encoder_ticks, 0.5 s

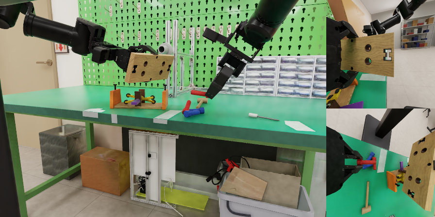R joints -51 -55 74 -72 -16 -7 68, 462 -271 78, -8 53 -84, 98 19 2, 21. L joints -51 35 -78 -82 -46 -35 2, 435 -70 161, 9 -94 -33, 6 34 -94, 96. Camera -280 -426 172, 90 40 -19, 41 -91 0
1465,1425,2886,1227,1861,1971,2818,21,1464,2452,1162,1113,1528,1648,2067,96

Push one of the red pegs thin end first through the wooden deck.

1495,1406,2848,1078,1738,2155,2709,0,1464,2452,1162,1113,1528,1648,2067,54
